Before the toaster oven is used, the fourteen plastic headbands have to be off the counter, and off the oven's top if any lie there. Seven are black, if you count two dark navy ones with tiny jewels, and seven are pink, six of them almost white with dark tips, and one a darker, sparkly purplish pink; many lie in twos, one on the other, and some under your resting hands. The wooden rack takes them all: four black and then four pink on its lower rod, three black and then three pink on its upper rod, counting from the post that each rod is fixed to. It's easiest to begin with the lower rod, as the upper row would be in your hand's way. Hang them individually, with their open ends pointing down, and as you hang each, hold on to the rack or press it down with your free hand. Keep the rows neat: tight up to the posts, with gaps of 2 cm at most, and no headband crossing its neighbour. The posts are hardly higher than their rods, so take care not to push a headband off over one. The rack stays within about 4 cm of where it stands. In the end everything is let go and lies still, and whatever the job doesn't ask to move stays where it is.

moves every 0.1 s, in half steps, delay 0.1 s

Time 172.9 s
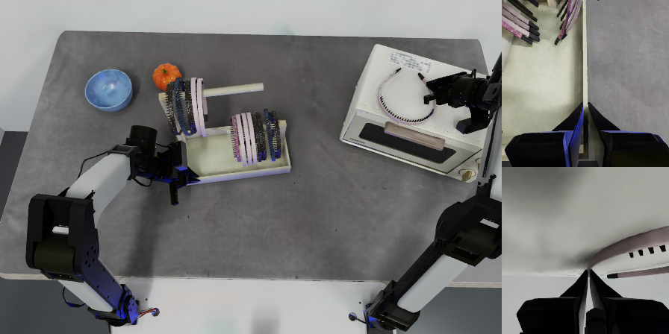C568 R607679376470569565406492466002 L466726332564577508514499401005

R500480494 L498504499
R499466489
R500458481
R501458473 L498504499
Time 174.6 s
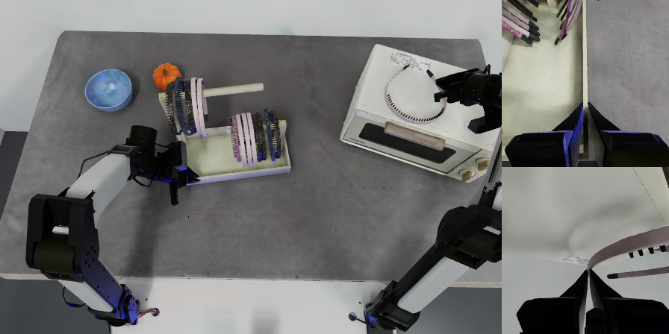C568 R608670371470570565406491466001 L466726332564577508514499401005

R492498499501494496499
R484496499504490493499
R461492496509476484499
R448488493516466478499
R427486490523452468499
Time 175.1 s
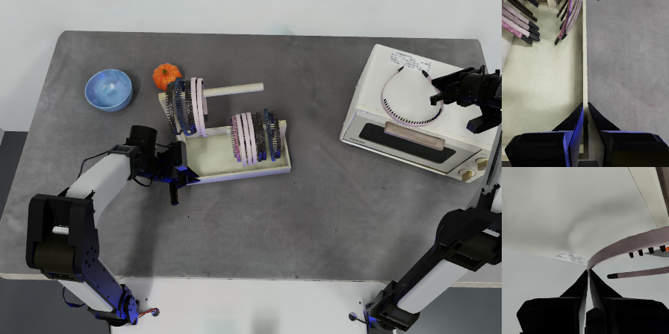C568 R605669370469570565409496460001 L466726332564577508514499401005

R416484487529444463499
R408482484535438459499
R408484484535438457499 L498504499
R408484484537438458499
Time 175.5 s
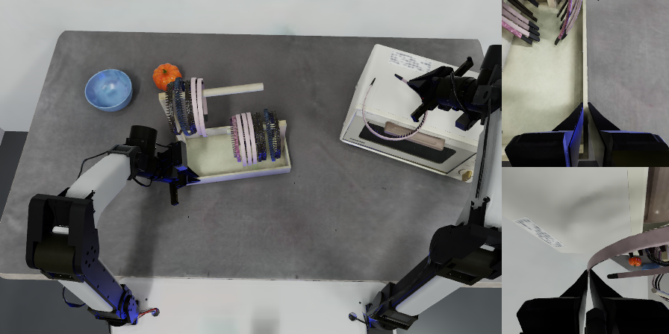C568 R587665367459566563433525431001 L466726332564577508514499401005

R408486484539440458499
R410486485541440459499 L498504499
R410486485544440458499
R410488485546442458499
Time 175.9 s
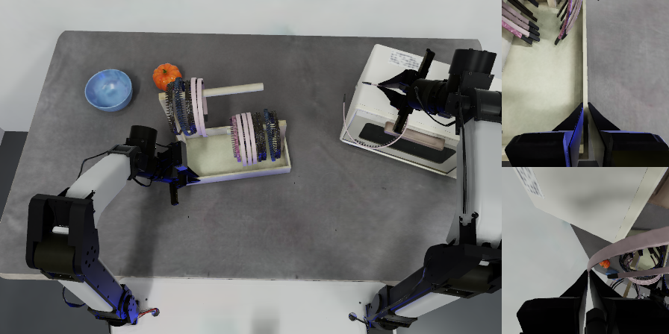C568 R569663363451562561472555421001 L466726332564577508514499401005

R413488484547442459499
R416490487549444460499
R418492487549444460499
R420494488551444460499
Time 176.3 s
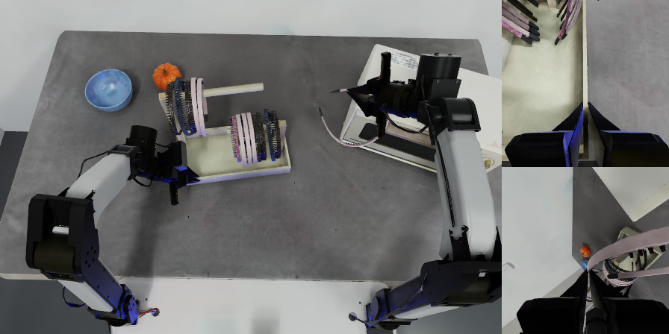C568 R553661359443559557510574434001 L466726332564577508514499401005

R422496489553444461499 L498504499
R423498491554446463499
R425498492556446464499
R426500494558448465499
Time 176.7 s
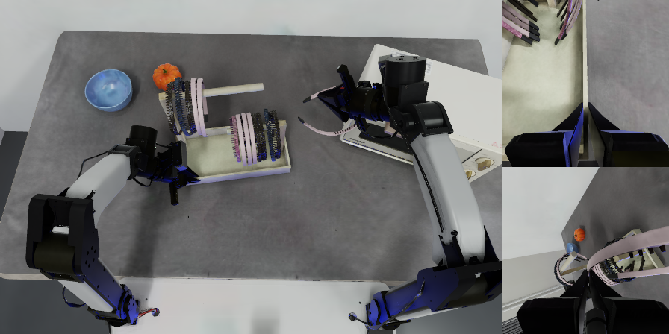C568 R536661355434555551549583474001 L466726332564577508514499401005

R426504494558448465499
R425510496558448467499
R427512497559448467499
R427512497561448468499
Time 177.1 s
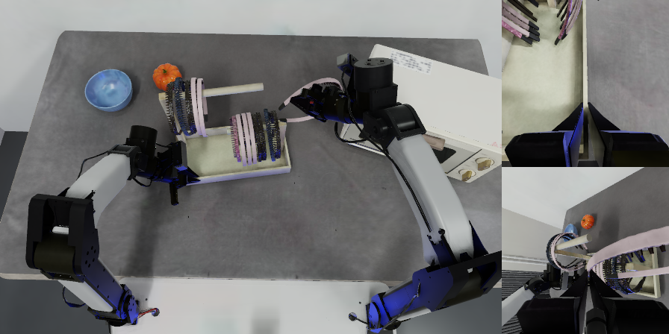C568 R521662352428552545566573521001 L466726332564577508514499401005

R428510495563448468499
R426508494563450470499
R425504492565450471499
R425508492566450473499
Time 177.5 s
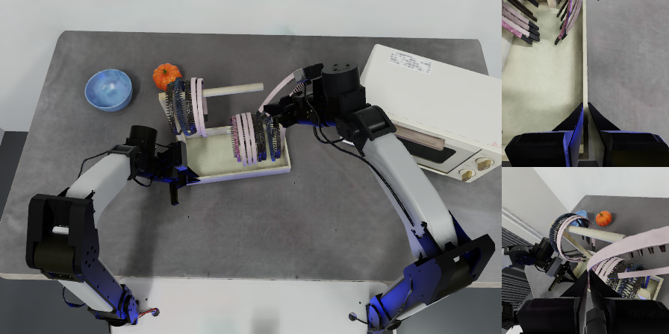C568 R509665350423552538563550559001 L466726332564577508514499401005

R425512492566450473499
R430532496563452470499
R434548497559452467499
R449562502548458470499
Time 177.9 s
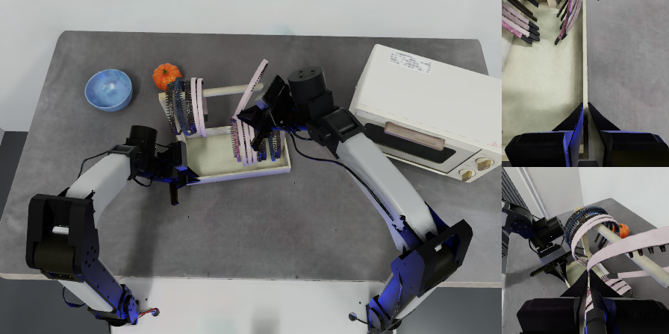C568 R495668347420552531543512589001 L466726332564577508514499401005

R461566504541464472499
R469566504534468473499
R470568503530470474499
R472568501527470477499
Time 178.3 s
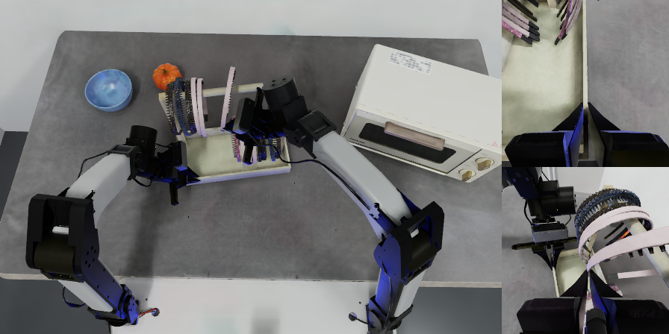C568 R486683347424560525516480597001 L466726332564577508514499401005

R473568499524472479499
R477548499517480487499 L498504499
R479532499511488491499
R487514502505496497499 L498504499
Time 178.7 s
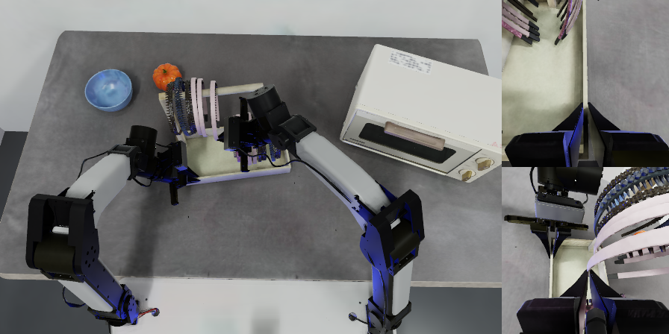C568 R482693346428566520499470595001 L466726332564577508514499401005

R491506503
R495504503
R496504501
R496504501
R496504501
R496504501
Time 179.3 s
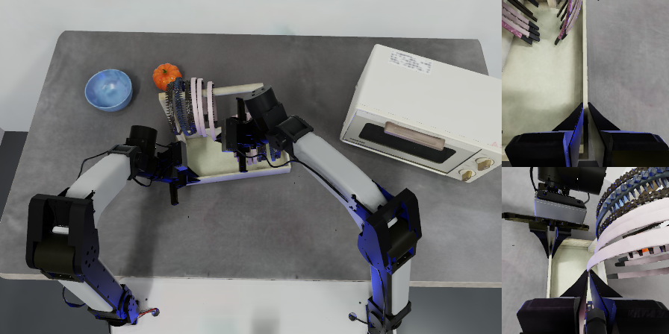C568 R481694346428566520497467594001 L466726332564577508514499401005

R498504499
L498504499
hold
hold
R500502500500500500538
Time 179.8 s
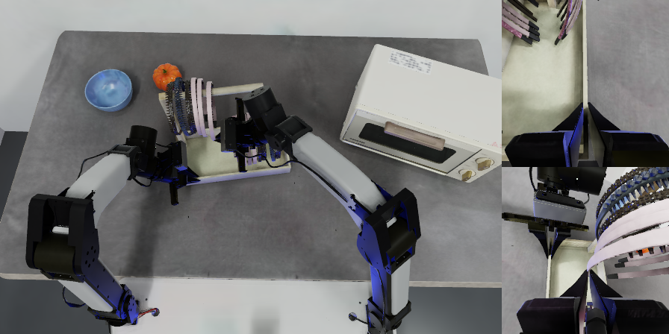C568 R481695346428566521497467594001 L466726332564577508514499401005

R500502500500500500538
R500502500500500500528
R500498500500500500509
hold
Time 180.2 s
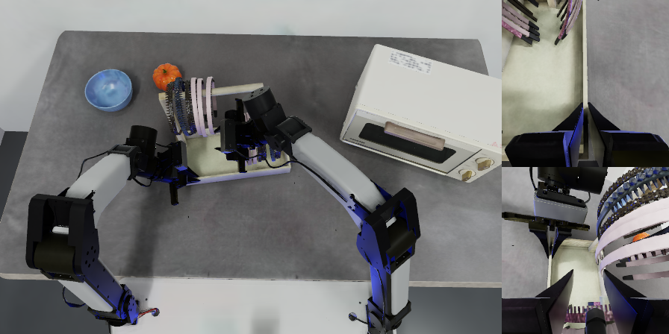C568 R481695346428566520496467594038 L466726332564577508514499401005

L498504499
L498504499
hold
R508492501
R515486499
R527474494
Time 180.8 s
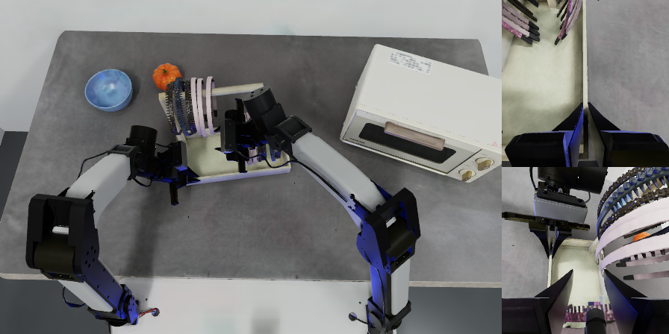C568 R481695346428567520497468595038 L466726332564577508514499401005

R535464491
R559462482497506501500
R580464476494512500500
R604476472487528500500 L498504499
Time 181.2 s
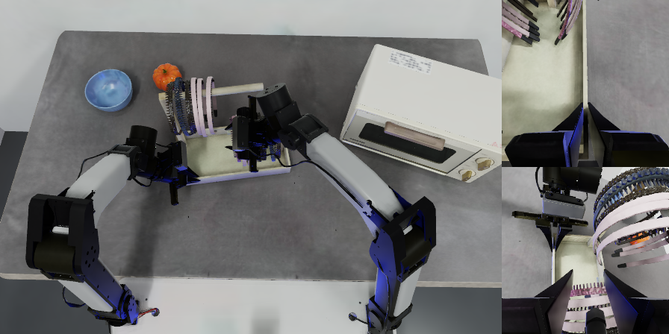C568 R490689344429567522500468595038 L466726332564577508514499401005

R618488468482538503500 L498504499
R628500465480548504491 L498502499499500504523
R629504467482550504491 L498502499499500504523
R629504467484552505494 L496492501502500501517
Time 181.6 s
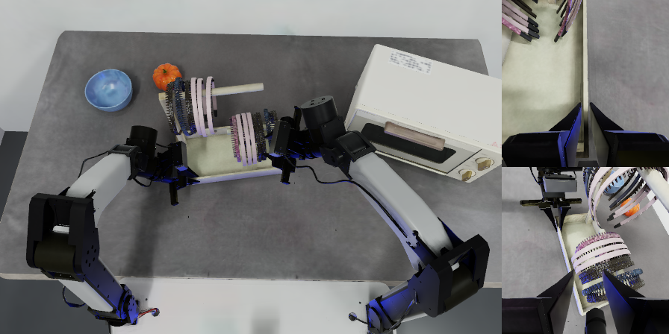C568 R509687338434569530520478595035 L466727332563577508514499401010

R628506469485554506500 L495476503
R629510467485554506500 L487468502
R630512465487556506500 L485464501
R628514463487556506540 L479456499
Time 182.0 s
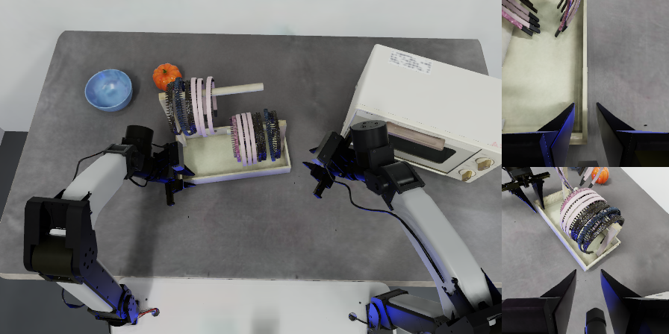C568 R537689331447571545556489582030 L463725331561579508515499401027

R627514460489558507540 L476450496501500496500
R625516460490558505537 L462434487501484496500
R625516460492560506518 L452424480501468496500
R609514465494554504507 L444424477502446494500
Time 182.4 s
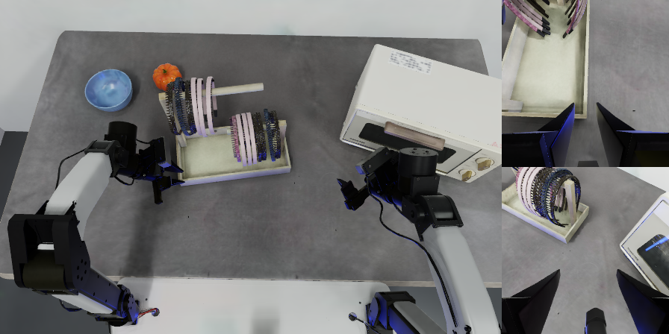C568 R562692323464573558583497556075 L456716330560579513521500402027

R591512467495546503500 L441434474501430496500
R559508475497530501500 L436440477501422496540
R538506481499520502500 L435442480504418495540
R518502489500510500500 L435446480504420493538
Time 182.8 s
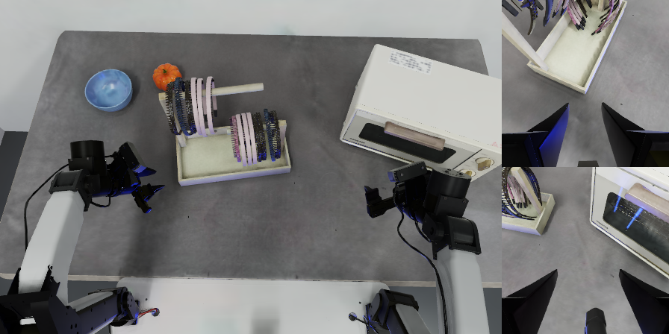C568 R577694318479574564595500532079 L444705323549578538560501420051

R506500494 L435446480506420494519
L442452485508430494508
L450458485508440494500
L465468490506460494500
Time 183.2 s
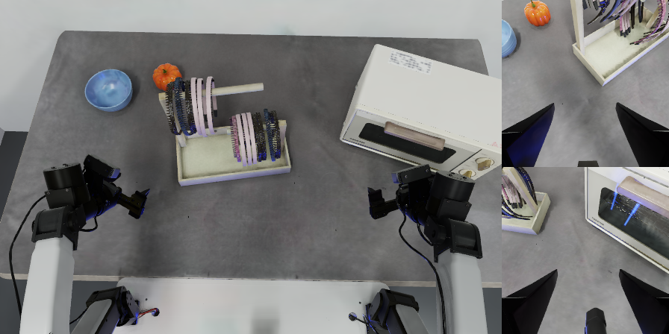C568 R579694317480575564596500529079 L432696319528576559590501456079

L478476495506474496500
L490486499505486497500
L497488503504494499500
L501488504
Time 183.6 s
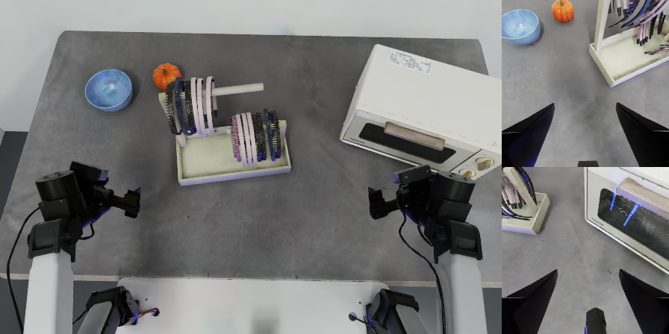C568 R579694317481574564596500529079 L428694317520575563596500471079

L501486504506500500500
L501486504506500500500
L501486504506500500500
L501488504
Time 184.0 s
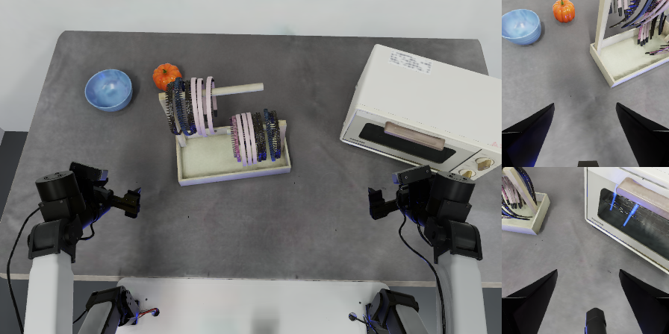C568 R579694317481574564596500529079 L428694317519575563596500471079

L501490504
L501494504
hold
hold
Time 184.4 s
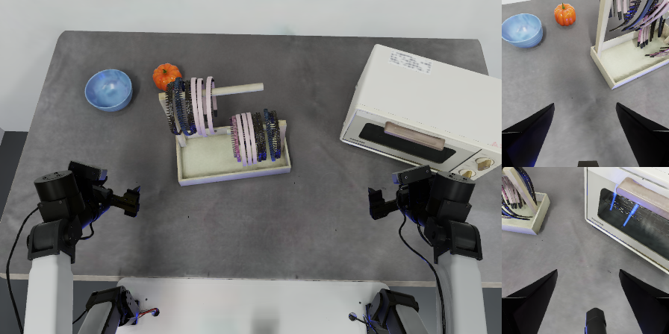C568 R579694317481574564596500529079 L428693317519574565596501471079

hold
hold
hold
hold
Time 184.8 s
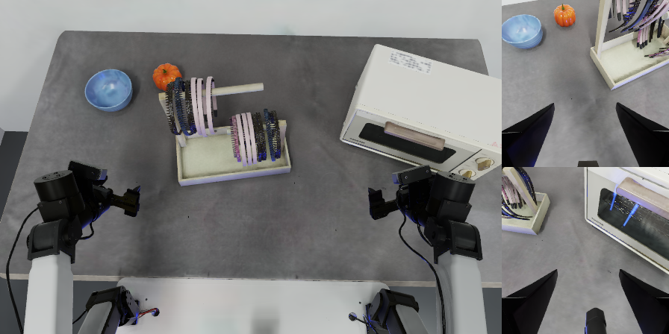C568 R579694317481574564596500529079 L428693318519574565596500471079

hold
hold
hold
hold
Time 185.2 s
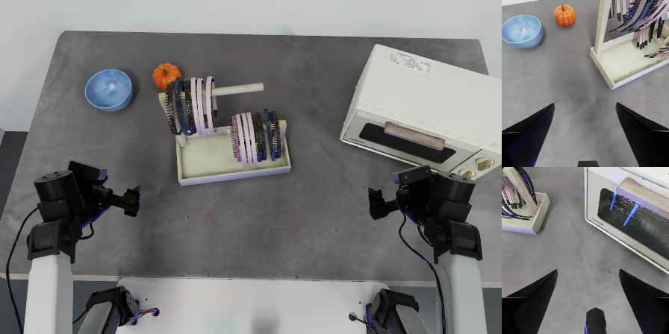C568 R579694317481574564596500529079 L428693318519574565596500471079

hold
hold
hold
hold
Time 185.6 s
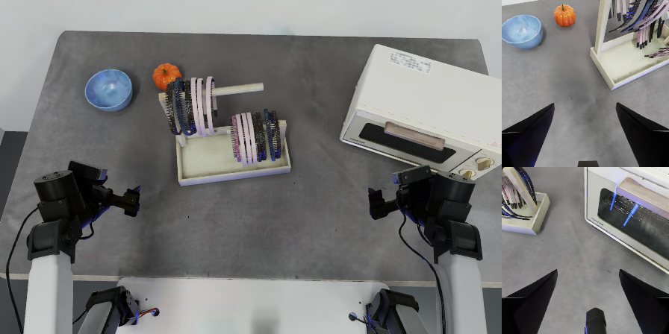C568 R579694317481574564596500529079 L428693318519574565596500471079

done
